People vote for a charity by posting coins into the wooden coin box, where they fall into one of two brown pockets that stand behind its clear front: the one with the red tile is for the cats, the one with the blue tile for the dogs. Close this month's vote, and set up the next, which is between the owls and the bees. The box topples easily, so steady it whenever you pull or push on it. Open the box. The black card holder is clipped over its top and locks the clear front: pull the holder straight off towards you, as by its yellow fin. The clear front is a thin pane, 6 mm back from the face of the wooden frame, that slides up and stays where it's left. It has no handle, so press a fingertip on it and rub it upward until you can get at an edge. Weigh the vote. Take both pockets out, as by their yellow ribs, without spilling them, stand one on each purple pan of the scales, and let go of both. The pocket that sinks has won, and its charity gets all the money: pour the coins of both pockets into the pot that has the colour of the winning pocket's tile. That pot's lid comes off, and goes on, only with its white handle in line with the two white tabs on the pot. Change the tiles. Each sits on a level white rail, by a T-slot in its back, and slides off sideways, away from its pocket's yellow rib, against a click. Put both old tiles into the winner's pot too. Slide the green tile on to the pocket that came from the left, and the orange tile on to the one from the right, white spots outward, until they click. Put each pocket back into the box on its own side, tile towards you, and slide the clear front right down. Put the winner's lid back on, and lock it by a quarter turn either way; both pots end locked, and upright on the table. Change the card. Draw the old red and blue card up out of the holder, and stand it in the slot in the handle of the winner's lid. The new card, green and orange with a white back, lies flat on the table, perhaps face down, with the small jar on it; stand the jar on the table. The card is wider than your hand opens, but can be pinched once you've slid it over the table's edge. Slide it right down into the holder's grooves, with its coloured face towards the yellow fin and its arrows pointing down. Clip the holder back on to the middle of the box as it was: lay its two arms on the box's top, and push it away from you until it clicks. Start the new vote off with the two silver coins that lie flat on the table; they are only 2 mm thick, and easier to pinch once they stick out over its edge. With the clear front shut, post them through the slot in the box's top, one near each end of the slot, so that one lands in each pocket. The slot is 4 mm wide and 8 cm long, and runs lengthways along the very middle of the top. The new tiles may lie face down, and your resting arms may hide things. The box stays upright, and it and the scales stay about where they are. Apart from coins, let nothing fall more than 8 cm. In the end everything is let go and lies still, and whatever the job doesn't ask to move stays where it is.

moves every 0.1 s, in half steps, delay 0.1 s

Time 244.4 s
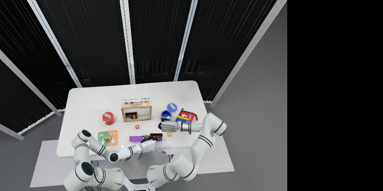C557 R529767370485583553404500472033e584687330 L504788347492580559599514493019e409726327

R500496502 L528508498500498496500
R500496502 L522508500
R500496502 L518504499
L516502499
